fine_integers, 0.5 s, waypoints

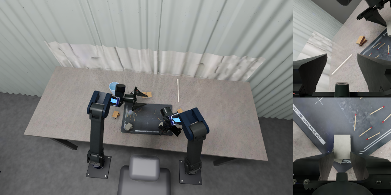R 276 -120 62, 15 10 -98, 80 -59 6, 32. L 407 20 192, 6 -98 -18, -61 10 -79, 57. Camera -100 -21 1161, 48 3 -88, 6 -100 0
27601,-12000,6218,-27693,-14069,-2874,3158,40657,2046,19183,7451,-20281,17318,5732

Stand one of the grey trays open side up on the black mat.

29742,-10731,9726,-24991,-16370,-6992,2118,40556,1911,19292,7493,-20340,17358,5715
